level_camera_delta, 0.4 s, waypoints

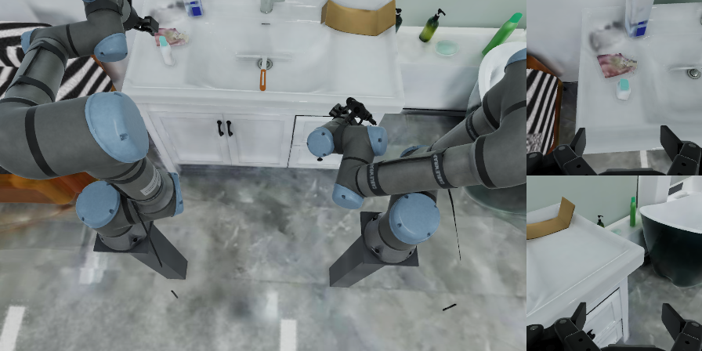R 317 1047 660, 53 59 61, 70 10 -70, 88. L -374 882 861, 3 90 43, 100 0 -8, 87. Camera 1120, 1 92 40, 100 -1 0

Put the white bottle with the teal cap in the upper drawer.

R441678511524536496500 L521595565500500500500
